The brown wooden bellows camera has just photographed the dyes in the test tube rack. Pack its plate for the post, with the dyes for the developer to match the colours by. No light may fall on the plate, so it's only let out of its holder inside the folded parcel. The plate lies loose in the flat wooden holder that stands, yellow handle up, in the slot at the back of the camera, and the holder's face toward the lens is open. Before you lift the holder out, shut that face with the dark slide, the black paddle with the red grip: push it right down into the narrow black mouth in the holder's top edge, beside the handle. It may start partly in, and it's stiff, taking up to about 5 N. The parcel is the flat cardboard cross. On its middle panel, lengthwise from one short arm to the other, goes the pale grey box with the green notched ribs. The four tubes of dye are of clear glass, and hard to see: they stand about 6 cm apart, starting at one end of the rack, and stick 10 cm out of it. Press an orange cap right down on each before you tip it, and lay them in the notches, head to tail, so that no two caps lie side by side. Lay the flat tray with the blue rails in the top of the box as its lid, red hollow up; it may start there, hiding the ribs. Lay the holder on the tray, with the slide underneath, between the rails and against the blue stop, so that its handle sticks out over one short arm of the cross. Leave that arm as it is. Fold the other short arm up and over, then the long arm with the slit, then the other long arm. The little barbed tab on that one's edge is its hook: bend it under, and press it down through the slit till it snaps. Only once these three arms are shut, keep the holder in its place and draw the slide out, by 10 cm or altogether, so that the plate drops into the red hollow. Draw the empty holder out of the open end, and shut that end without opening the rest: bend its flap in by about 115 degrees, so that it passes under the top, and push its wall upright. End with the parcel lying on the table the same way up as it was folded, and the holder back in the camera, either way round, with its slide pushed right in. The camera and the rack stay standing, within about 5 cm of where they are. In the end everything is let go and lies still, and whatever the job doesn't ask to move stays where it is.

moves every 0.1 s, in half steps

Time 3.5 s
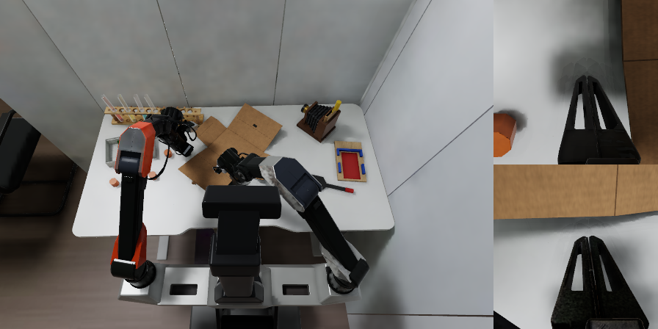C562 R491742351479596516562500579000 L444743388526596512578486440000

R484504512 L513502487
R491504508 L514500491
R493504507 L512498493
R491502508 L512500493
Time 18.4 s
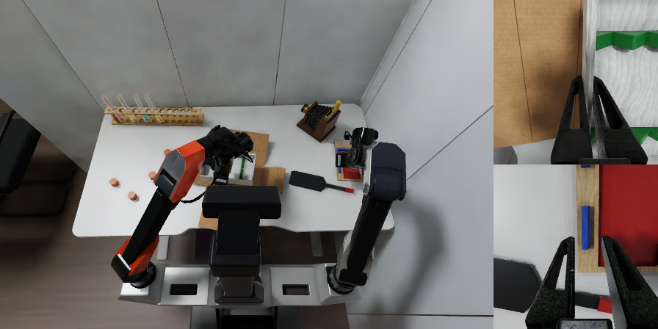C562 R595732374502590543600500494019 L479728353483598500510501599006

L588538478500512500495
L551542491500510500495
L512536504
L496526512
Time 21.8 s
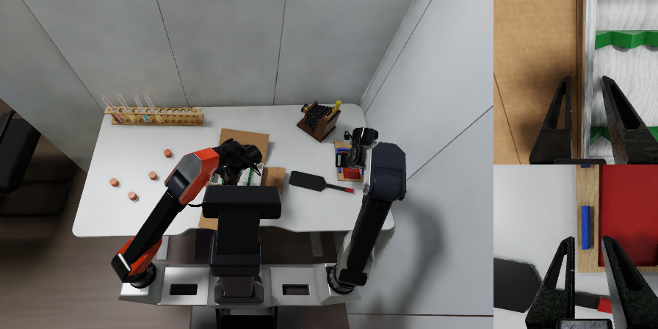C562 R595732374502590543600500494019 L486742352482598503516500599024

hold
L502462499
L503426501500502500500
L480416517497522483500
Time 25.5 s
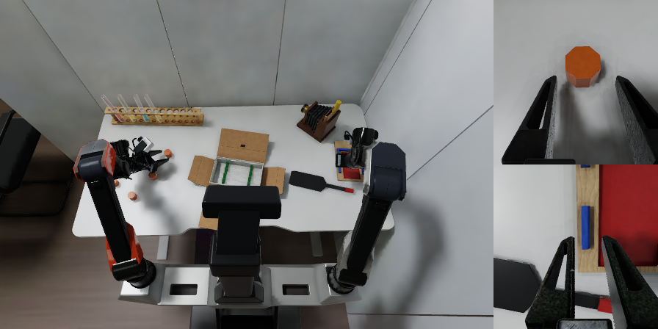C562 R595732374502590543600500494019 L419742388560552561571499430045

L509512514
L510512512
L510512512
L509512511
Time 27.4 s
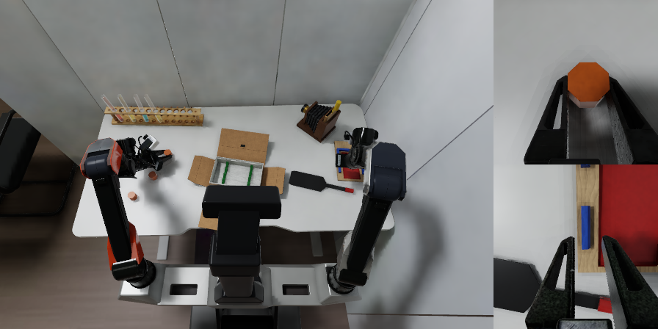C562 R595732374502590543600500494019 L422744392559554560573497432027

L500384538497478507490
L500364568497462514490
L509358582501452513490
L512360587505446511490
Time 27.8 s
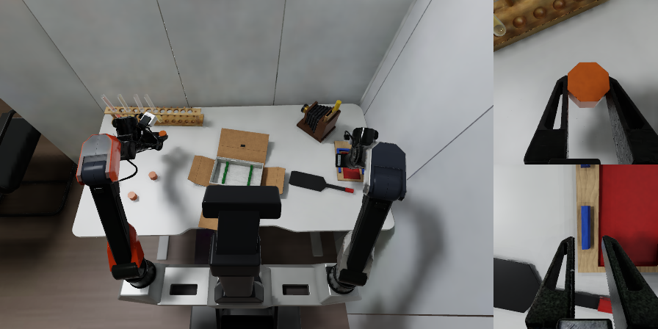C562 R595732374502590543600500494019 L420726402538562569589498454027

L514368586510444505490
L516372586515444502490
L514388579518448498490
L512400572520452494490
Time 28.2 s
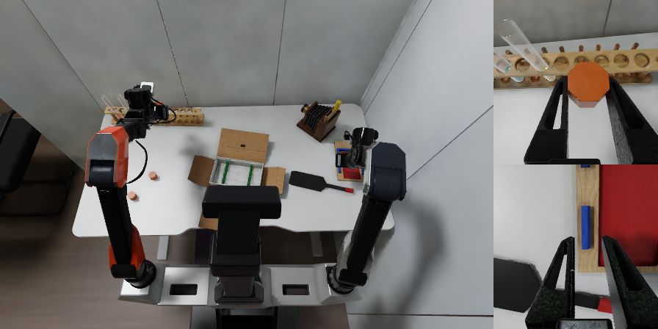C562 R595732374502590543600500494019 L420699420499555584600502500027

L496452543511474495490
L486494518504494500490
L479514501
L487510499
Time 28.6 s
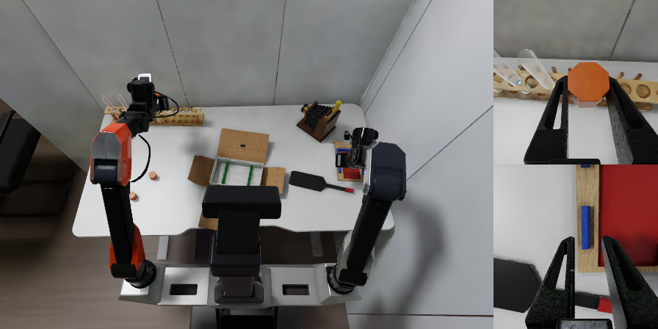C562 R595732374502590543600500494019 L418696424493552585600500508027

hold
hold
hold
L479500511501500497490
L459500521
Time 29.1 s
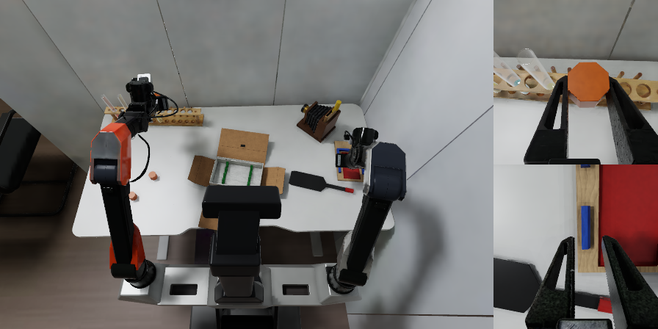C562 R595732374502590543600500494019 L417696425494552585600499507027

L446504527503498498490
L451508524
L462510519
L477506512
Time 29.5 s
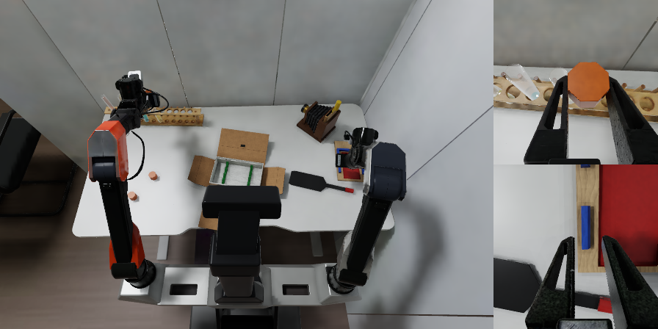C562 R595732374502590543600500494019 L409696429494550586600498508027

L480504510501500497490
L482504509
L479504508
L482504509
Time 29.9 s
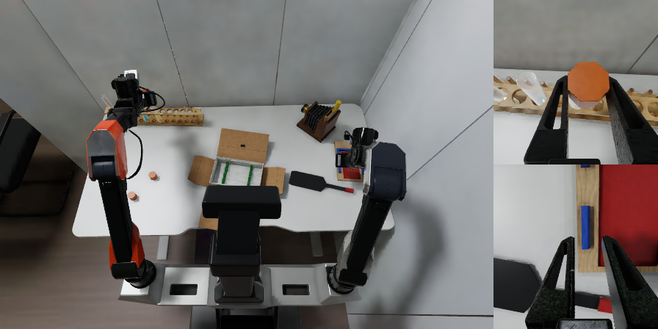C562 R595732374502590543600500494020 L406697431495550586600497508027

L484502508
L484502508
L484504508501498497490
L490504504
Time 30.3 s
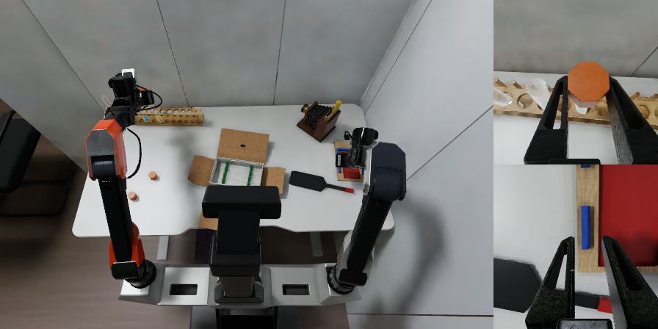C562 R595732374502590543600500494020 L404697432495550586600497508027

L496502500
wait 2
L498502501
L497506502
L497510502
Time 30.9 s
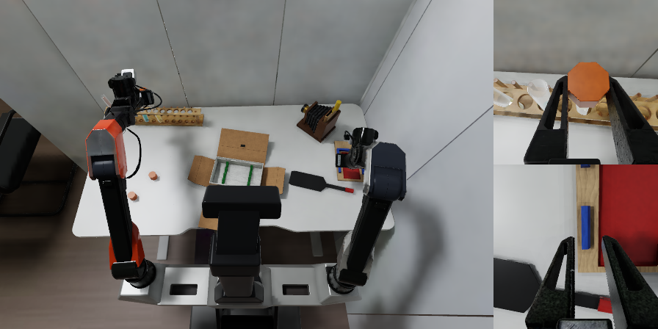C562 R595732374502590543600500494020 L404697432495550587600497508027

L498516501
L500516500
L500518500
L500516500
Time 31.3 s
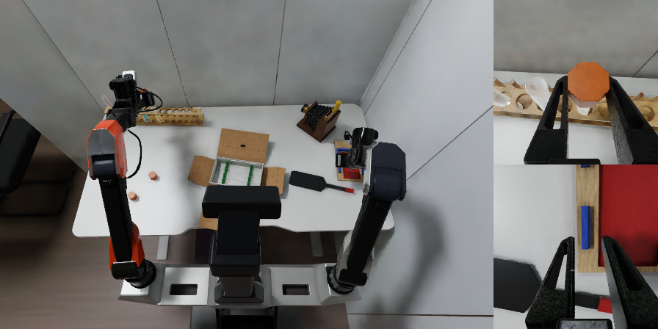C562 R595732374502590543600500494020 L403699433495549587600496508027

L500514500
L500516500
L500518500
L500518500
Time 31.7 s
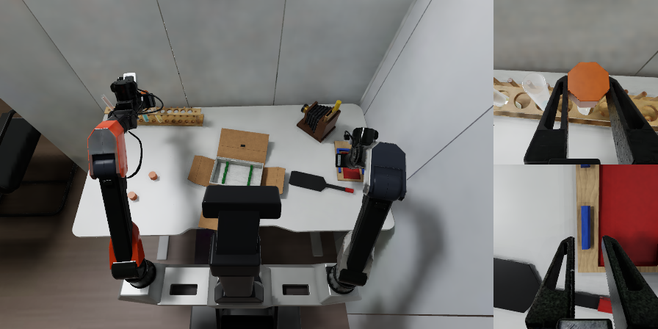C562 R595732374502590543600500494020 L403701433495549587600496508027

L500518500
L502522499
L501524497
L501528497
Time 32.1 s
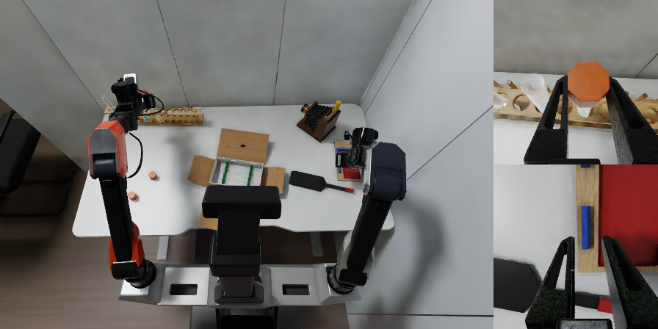C562 R595732374502590543600500494020 L403702433495548588600496508027

L501532497
L499528498
L502526499
L502526499
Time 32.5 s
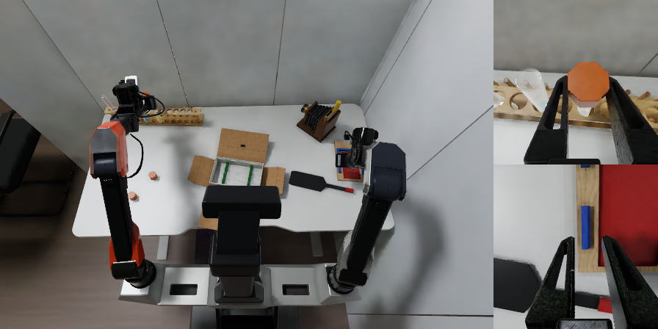C562 R595732374502590543600500494020 L403704434495547588600496508027

L501528497
L500534496
L500540496493500500490
L501542494491500501490
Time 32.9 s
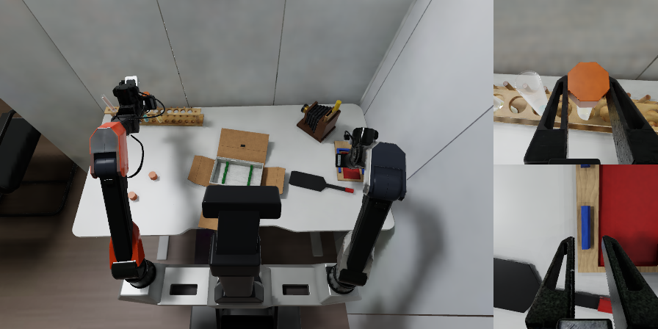C562 R595732374502590543600500494020 L403704434495545589600496507027

L500542493491500501490
L500542493490500499490
L500500500500500500490
hold
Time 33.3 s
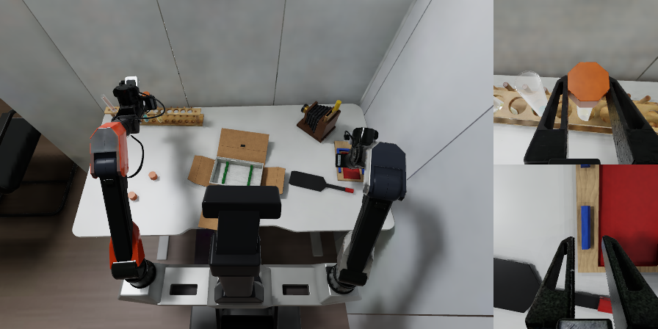C562 R595732374502590543600500494020 L403704434495544589600496507027

L500504500
L500504500
L499506498498500501519
L499508498497500499519
L500504500500500500516
hold
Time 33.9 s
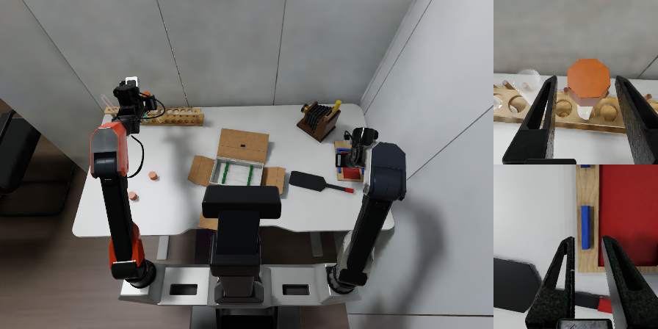C562 R595732374502590543600500494020 L403705434495545589600496507045

hold
hold
hold
L499518498509476504500
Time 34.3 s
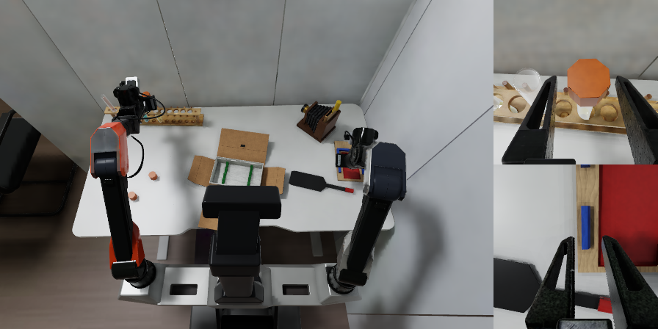C562 R595732374502590543600500494020 L403705434495545589600496507045

L499534498520452509500
L516556495521444511500
L519568493521442511500
L518570496520444509500
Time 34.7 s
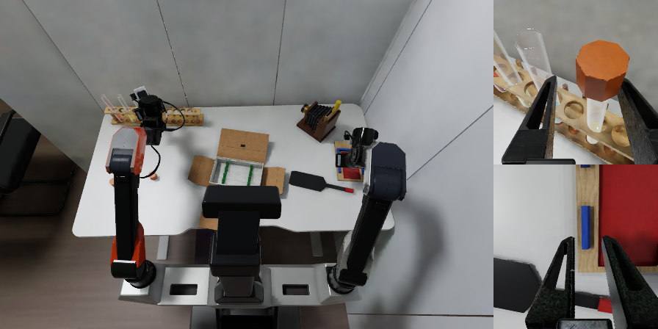C562 R595732374502590543600500494020 L400711433450525583585499552045

L518570498520446509500
L517550504510472505500
L516532507
L501510502
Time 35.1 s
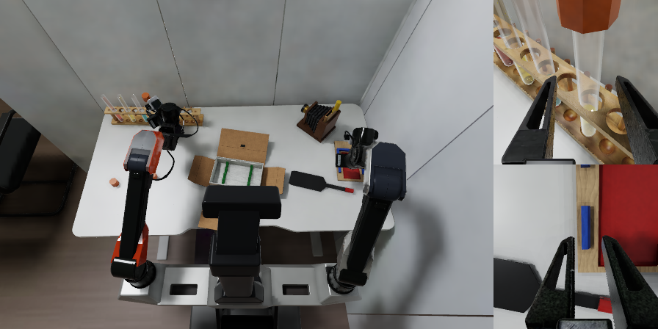C562 R595732374502590543600500494020 L403720433435519574575498566045

L496496500
L498494501
L498496501
hold
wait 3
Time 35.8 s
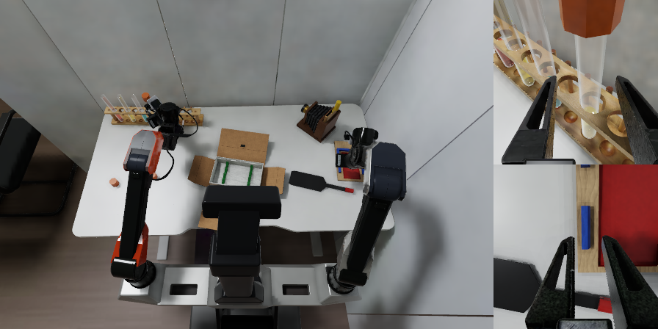C562 R595732374502590543600500494020 L403720433435519574575498566045

L500498500500500500460
L500498500500500500460
L500500500500500500468
L499500498500498500483
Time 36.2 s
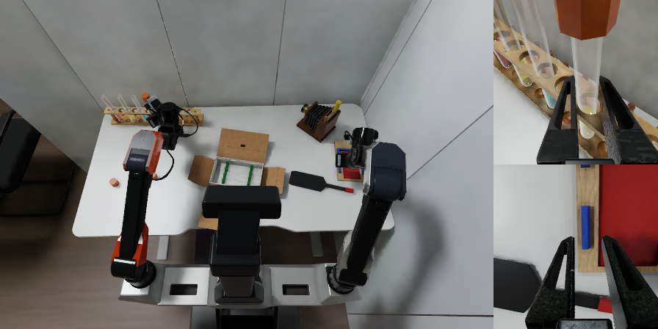C562 R595732374502590543600500494020 L403719433435519574575497566017

L499502498500500500483
L500500500500500500483
L500472500
L501444502
L499408503
L497384502
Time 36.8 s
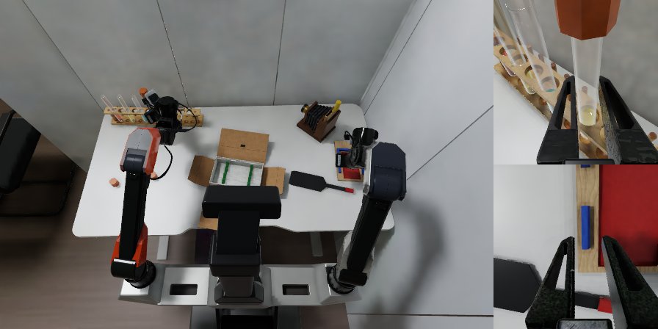C562 R595732374502590543600500494020 L403711433435521573575500566017

L496380500506500501490
L496386500506500501490
L512410490498506504490
L528432480488512507490
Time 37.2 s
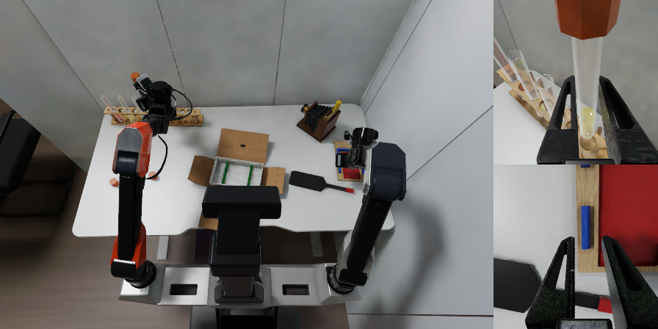C562 R595732374502590543600500494020 L403693432436520574576502565017

L565476461471526514490
L601514446457538522490
L618536436452544525490
L618538433455544526490
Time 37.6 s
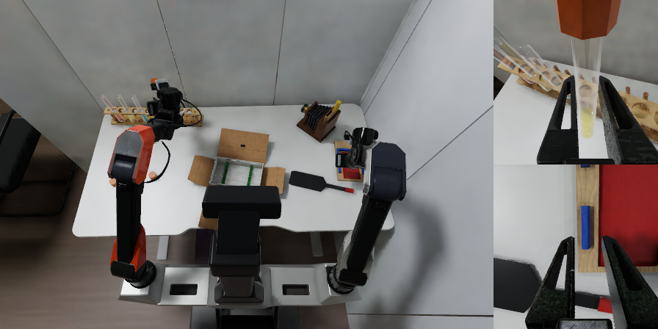C562 R595732374502590543600500494020 L420697422450534580586532540017

L613534432458544527490
L614534433458546527490
L612536434460548527490
L612538434461548529490
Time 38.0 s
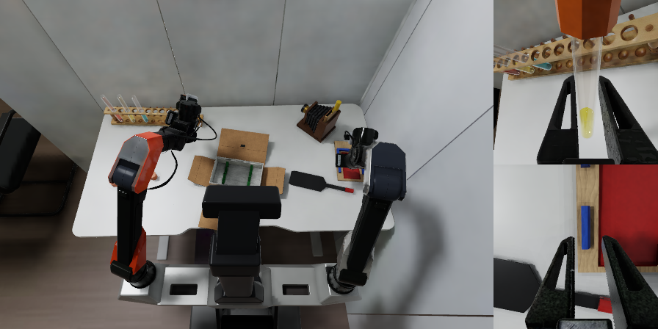C562 R595732374502590543600500494020 L440705409467550580583556499017

L612540434463548531490
L615540435464550530490
L614542433464552530490
L611544433464552530490
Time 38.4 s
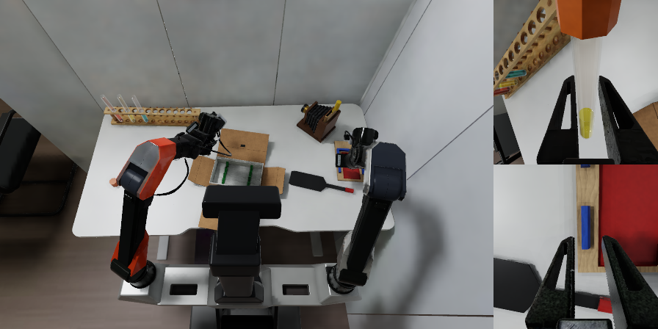C562 R595732374502590543600500494020 L460714396481565574560567457017

L613544436467552530490
L613548436467552530490
L614552433467554530490
L612552434468554532490
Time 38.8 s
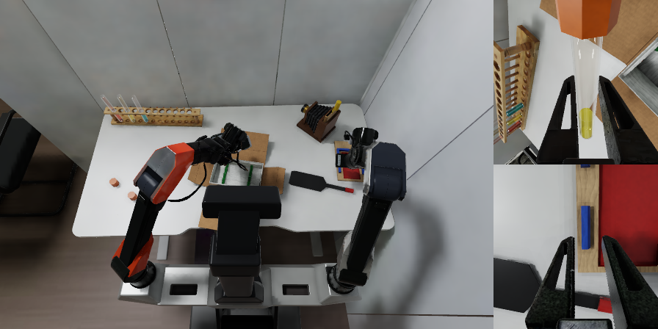C562 R595732374502590543600500494020 L478720385489576564529564429017

L611552435470554531490
L609554436471554530490
L579560453481538522490
L549564469487522513490
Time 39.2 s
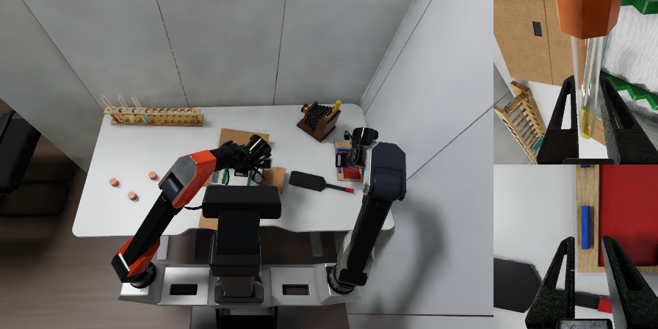C562 R595732374502590543600500494020 L498729374494585553490552415017

L519544486493510507490
L506522494
L505506497
L503500498
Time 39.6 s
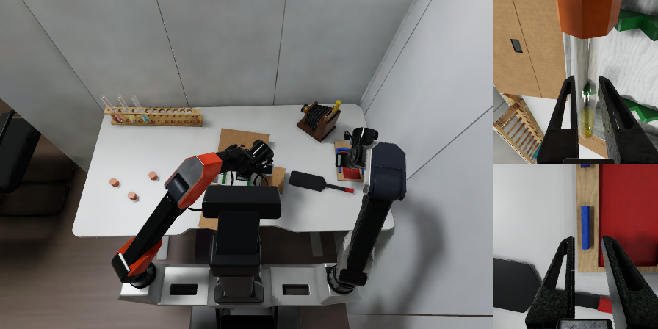C562 R595732374502590543600500494020 L498734373493586551486549414017

L503500498
L502500496
L502500496
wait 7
L495514503
L490522506499498503490
